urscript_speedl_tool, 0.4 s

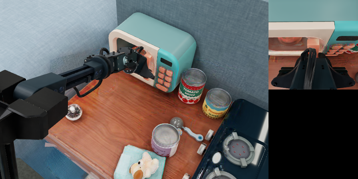R 24 519 464, 37 78 51, 81 0 -59, 18. Camera 600, 0 79 61, 100 0 0

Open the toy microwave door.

speedl(in_tool([-0.027, -0.019, -0.036, -0.21, 0.03, 0.29]), a=5)
rq_move(255)
